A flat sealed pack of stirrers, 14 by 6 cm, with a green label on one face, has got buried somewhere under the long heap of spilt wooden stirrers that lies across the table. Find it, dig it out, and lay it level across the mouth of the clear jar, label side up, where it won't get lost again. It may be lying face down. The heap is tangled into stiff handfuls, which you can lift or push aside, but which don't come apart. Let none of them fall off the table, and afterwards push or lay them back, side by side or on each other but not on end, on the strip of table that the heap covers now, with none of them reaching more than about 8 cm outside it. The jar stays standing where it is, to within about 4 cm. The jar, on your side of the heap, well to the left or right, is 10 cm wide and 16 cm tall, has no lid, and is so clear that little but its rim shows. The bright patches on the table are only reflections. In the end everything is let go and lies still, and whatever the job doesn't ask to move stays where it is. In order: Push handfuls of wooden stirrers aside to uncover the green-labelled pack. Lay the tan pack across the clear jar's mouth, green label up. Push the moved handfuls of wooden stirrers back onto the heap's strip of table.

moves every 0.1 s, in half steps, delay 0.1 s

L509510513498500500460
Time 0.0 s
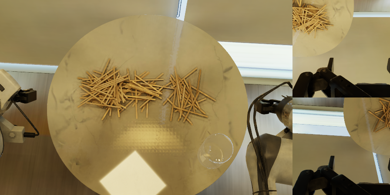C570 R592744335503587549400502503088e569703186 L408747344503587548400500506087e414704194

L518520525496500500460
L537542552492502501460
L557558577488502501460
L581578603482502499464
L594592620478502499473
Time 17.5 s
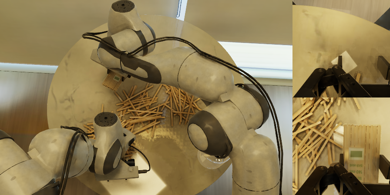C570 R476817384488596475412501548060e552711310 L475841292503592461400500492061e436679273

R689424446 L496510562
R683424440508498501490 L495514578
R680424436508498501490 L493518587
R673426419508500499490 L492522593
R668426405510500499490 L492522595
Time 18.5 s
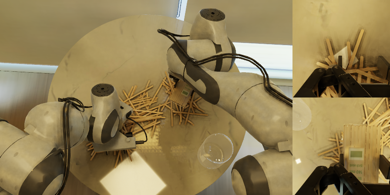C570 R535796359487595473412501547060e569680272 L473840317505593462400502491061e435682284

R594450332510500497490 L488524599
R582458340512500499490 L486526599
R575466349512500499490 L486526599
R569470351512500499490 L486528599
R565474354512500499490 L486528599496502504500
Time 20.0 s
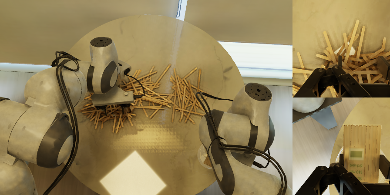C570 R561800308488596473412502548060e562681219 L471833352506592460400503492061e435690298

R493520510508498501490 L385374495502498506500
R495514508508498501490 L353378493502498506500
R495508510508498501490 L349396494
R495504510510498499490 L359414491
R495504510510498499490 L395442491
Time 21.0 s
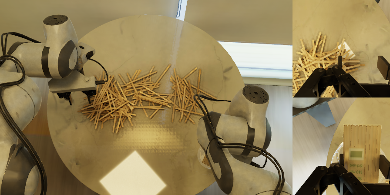C570 R560803309488596476412501547060e563680221 L445801352506592461400503491061e422678276

L478516501501502508500
L478514503500500506500
L482514505
L488512507
L493510508
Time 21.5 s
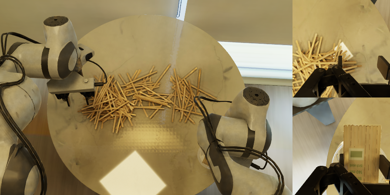C570 R560803309488597477412500547060e563681219 L442802351504592461400501492061e422678276

L499508508
L501506508
L502504506
L502502504
L502500504
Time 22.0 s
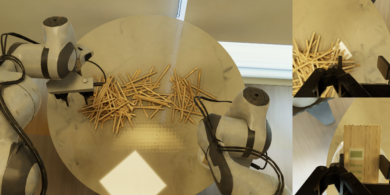C570 R560803309488597477412500547060e563681219 L442803352504592461400500491061e422678277

hold
hold
hold
R498500500498500502519
R498500500498500502519
R500500500500500500519
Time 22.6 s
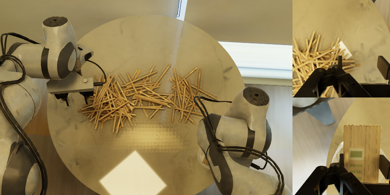C570 R560803309488597477412500547064e563681219 L442803352504592461400500491061e422678277

R500498502500500500512
hold
hold
hold
hold
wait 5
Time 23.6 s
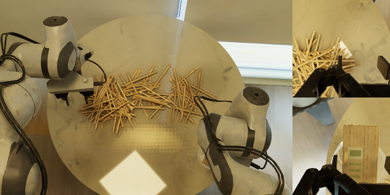C570 R560803309488597477412500547079e563681219 L442803352504592461400500491061e422678277

hold
R500476498
R500452498
R508420499
R518396501
R555386507
R591384510
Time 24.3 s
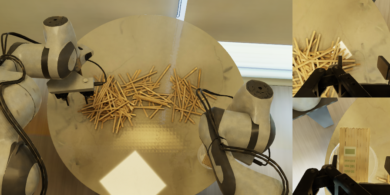C570 R558795310486596476412499547079e563682216 L442803352504592461400500491061e422678277

R613396511
R621408512
R603432509
R583450507
R552474501
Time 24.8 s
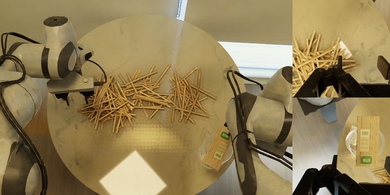C570 R575775313486597479412498548079e562684212 L442803352504592461400500491061e422678277

R534488498496498496500
R524498496496498496500
R522500495496498496500
R522500495496500496500
R522498495496500494500
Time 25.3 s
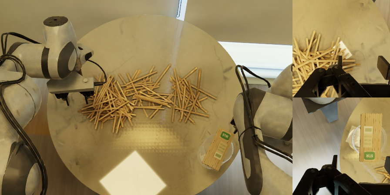C570 R577773314486597479412497547079e562683214 L442803352504592461400500491061e422678277

R518498497
R512498497
R506498500
hold
hold
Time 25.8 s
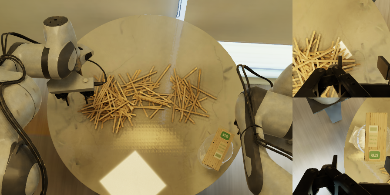C570 R580773313488596477412500548079e561683215 L442803352504592461400500491061e422678277

hold
hold
hold
hold
hold
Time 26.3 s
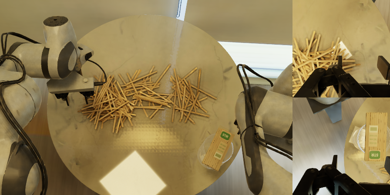C570 R580773313488596477412500548079e561683215 L442803352504592461400500491061e422678277

hold
hold
hold
hold
hold
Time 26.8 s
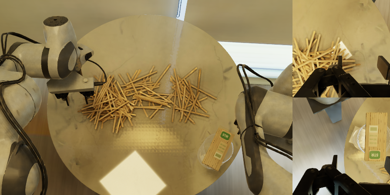C570 R580773313488596477412500548079e561683215 L442803352504592461400500491061e422678277

hold
hold
hold
hold
hold
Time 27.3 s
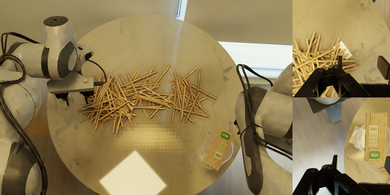C570 R580773313488596477412500547079e561683215 L442803352504592461400500491061e422678277

done
